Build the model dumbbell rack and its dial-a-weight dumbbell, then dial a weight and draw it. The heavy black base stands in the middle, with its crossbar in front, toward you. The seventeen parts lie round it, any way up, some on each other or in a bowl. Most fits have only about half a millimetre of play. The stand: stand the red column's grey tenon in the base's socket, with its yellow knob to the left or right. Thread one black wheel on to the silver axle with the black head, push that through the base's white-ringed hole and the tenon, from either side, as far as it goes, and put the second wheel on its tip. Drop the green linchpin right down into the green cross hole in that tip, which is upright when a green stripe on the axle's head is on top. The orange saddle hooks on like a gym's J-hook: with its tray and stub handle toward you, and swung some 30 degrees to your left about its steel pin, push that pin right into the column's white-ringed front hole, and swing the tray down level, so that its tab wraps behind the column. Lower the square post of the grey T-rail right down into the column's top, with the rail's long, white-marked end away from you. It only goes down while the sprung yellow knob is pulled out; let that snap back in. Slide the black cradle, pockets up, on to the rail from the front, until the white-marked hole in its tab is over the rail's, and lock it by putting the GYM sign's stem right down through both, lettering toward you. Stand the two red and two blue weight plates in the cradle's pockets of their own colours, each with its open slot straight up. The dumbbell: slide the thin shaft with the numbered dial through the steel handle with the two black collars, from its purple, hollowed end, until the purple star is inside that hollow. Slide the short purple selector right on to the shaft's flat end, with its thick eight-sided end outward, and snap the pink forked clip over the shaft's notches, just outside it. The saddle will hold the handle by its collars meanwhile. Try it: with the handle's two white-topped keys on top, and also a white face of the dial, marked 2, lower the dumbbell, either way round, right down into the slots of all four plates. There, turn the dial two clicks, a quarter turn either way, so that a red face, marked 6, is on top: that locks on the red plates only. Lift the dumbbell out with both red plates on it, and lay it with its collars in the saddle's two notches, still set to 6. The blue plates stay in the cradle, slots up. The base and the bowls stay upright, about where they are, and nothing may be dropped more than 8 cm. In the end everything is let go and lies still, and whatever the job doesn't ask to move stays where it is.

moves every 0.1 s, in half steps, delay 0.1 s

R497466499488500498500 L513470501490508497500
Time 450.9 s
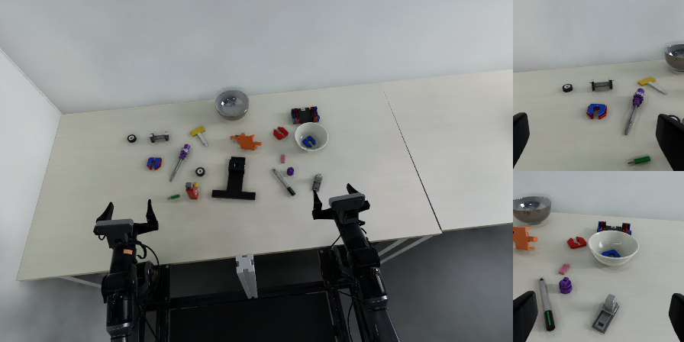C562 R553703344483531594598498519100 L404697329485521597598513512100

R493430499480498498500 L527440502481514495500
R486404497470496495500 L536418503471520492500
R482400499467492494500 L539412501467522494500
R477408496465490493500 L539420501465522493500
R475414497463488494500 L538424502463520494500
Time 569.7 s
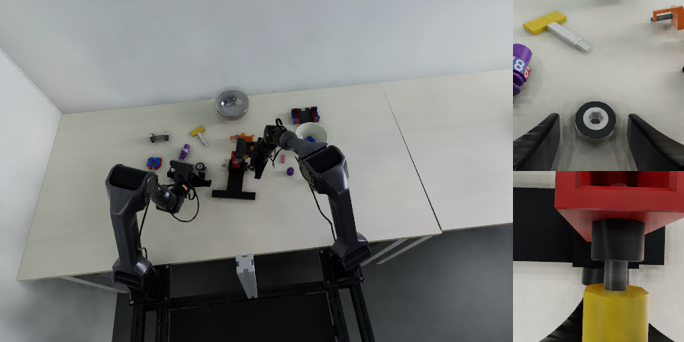C562 R490745386467594501506501600015 L439744385523552583597500474053

L511508521
L511506521
L511502515
L509498511
L508496510
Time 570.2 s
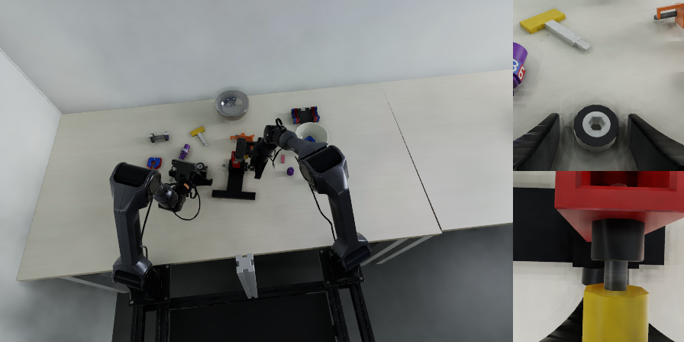C562 R490745386467594501506501600015 L439746387523551583597500474053

L508496510
L508496510
L507496508
L506498504
hold
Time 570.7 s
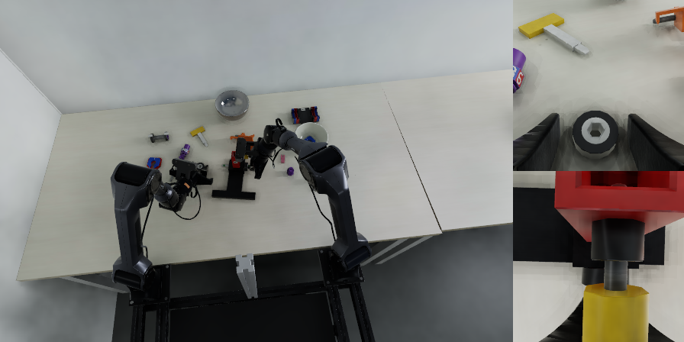C562 R490745386467594501506501600015 L440746389523550584596500473053

hold
L502500499500500500460
L502500499500500500460
L500500500500500500461
L500500500500500500467
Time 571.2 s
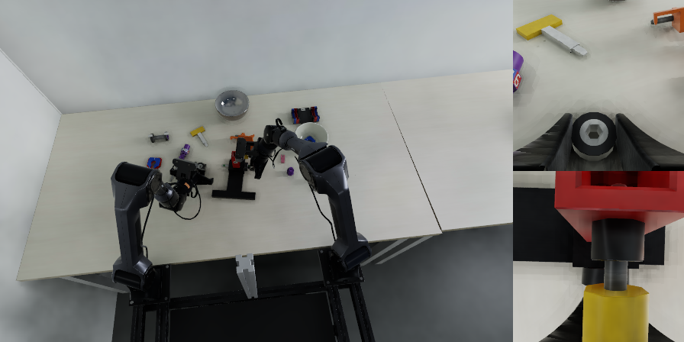C562 R490745386467594501506501600015 L440746389524549584596500473033

L500500500500500500467
L500500500500500500467
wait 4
L499484498
L499470498499498498490
L499458498
L498456494
L497484493494500500490
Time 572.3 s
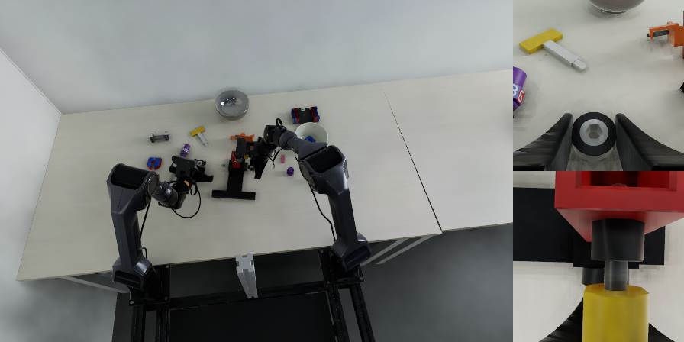C562 R490745386467594501506501600015 L441741390524548585596500472033

L496510491492500501490
L494526492492500501490
L495530493494500500490
L495528493
L495522498
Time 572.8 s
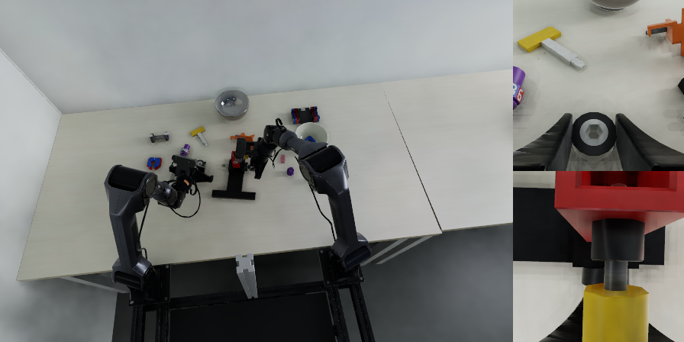C562 R490745386467594501506501600015 L441742389524550583596500472033

L496516500
L496514502
L496512502
L496508502
L494502502
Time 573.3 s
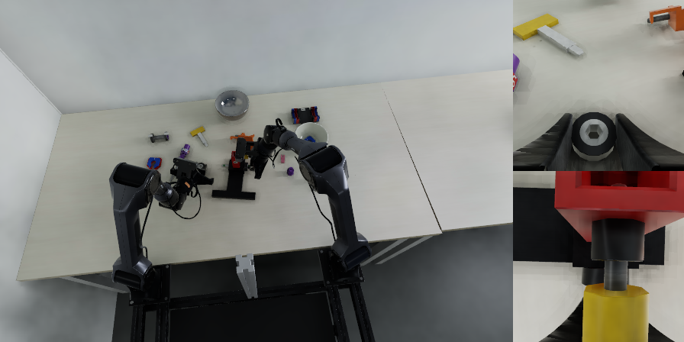C562 R490745386467594501506501600015 L441746388525551583596500471033

L494500502
L494500502
L496498502
L496498502
hold
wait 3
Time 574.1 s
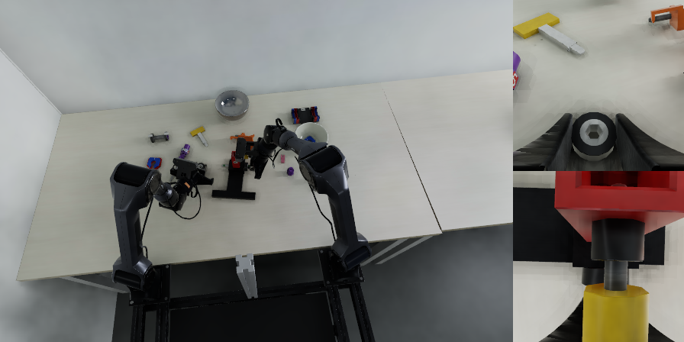C562 R490745386467594501506501600015 L441746388524551583596500472033

hold
L501500502501500502514
L500500500501500502510
L498500501501500502508
hold
hold
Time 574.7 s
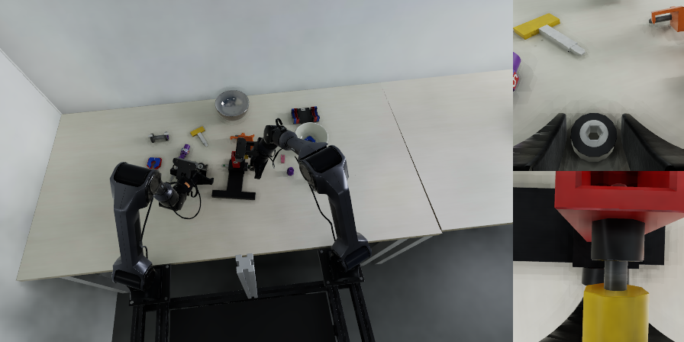C562 R490745386467594501506501600015 L441746389524550583596500472043

hold
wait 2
L496490491
L495478483
L492470475
L490468471
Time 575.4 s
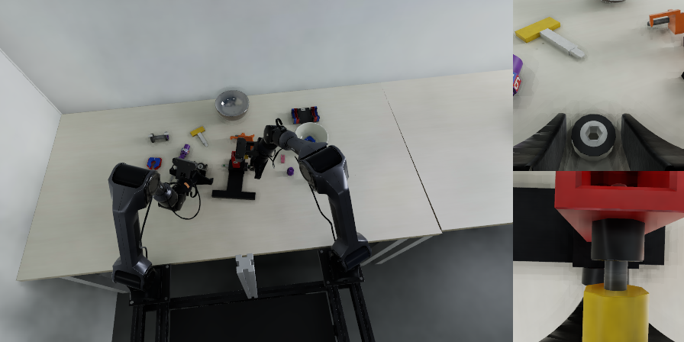C562 R490745386467594501506501600015 L441744388524550583596500472043

L492474469
L491476467
L494486470496500500510
L498494473496500500510
L500502478496500500506
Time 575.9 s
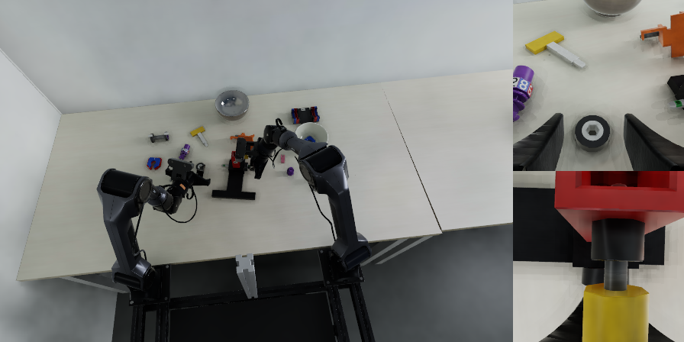C562 R490745386467594501506501600015 L439737384525548584596500472049

L498504486
L498502490
L499500492
L499500492
L499502492
L500504494
